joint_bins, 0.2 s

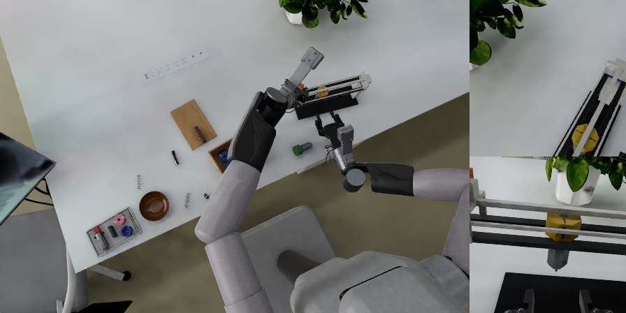R joints 33 56 -87 -99 56 -26 -62, 493 -285 87, 96 -17 -22, -15 -99 8, 42. L joints -82 -2 89 -48 -69 38 -20, 585 -199 221, 30 -64 -70, -91 -42 0, 23. Camera 283 172 1120, 20 -9 -98, -41 -91 0

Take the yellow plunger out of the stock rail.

123 124 130 138 125 108 131 159 128 128 128 128 128 128 128 30
